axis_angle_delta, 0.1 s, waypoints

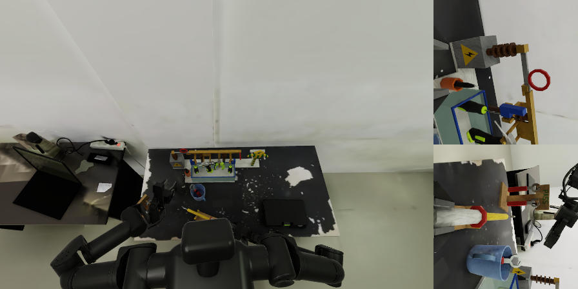R 164 -71 99, 43 86 -27, 89 -45 -1, 22. L 393 208 201, 83 -26 -50, -30 -95 0, 45. Camera 44 -28 1300, 46 -3 -89, -6 -100 0

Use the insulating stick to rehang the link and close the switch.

right position: 0.6 -0.5 -4.8; rotation: 0.33 -0.35 0.87 2.9; gripper: 0.0
left position: 0.0 0.0 0.0; rotation: -0.49 0.36 -0.79 0.1; gripper: 4.6
